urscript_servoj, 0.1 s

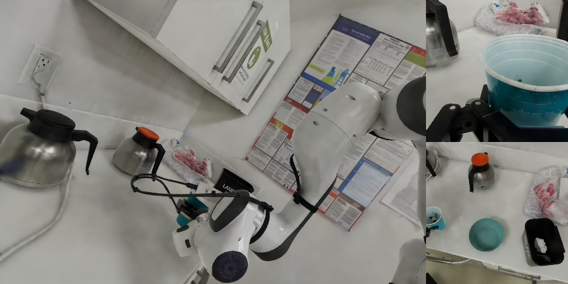R joints 27 30 7 -140 -115 105 -13, 529 109 108, 85 -47 -23, -48 -88 0, 76. Camera 62 665 425, 70 -70 -14, -54 -65 53
servoj([0.4692, 0.5272, 0.1250, -2.4461, -2.0147, 1.8257, -0.2186])
rq_move(34)

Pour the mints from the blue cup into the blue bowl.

servoj([0.4696, 0.5333, 0.1246, -2.4386, -2.0150, 1.8222, -0.2142])
rq_move(37)
